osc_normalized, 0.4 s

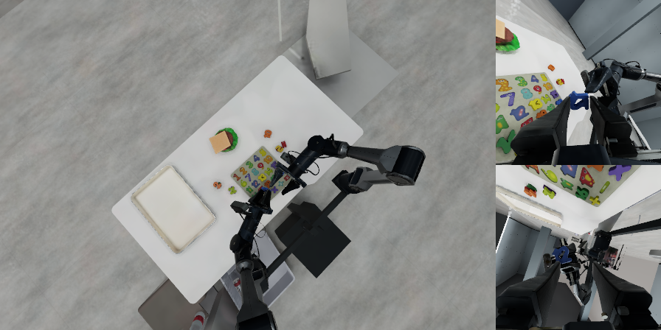R 209 -13 190, -11 93 -34, -93 -22 -28, 52. L 232 41 183, 37 -90 -25, -46 -41 79, 32. Camera 290 79 943, 9 -8 -99, -66 -75 0

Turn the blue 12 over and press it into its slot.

[0.000, 0.000, 0.000, 0.000, 0.000, 0.000, -0.08, -0.110, -0.016, 0.028, -0.087, 0.106, -0.056, 0.45]
